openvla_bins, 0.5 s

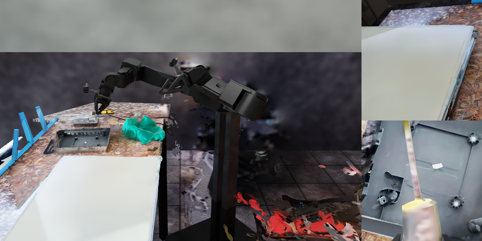R -407 -44 1686, -39 90 17, -36 -32 88, 26. L -61 -122 1437, -79 51 -34, -39 -1 92, 99. Base. Camera 709, 0 -94 -34

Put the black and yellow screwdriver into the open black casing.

113 162 137 130 126 128 0 128 128 128 128 128 128 253 128 128 128
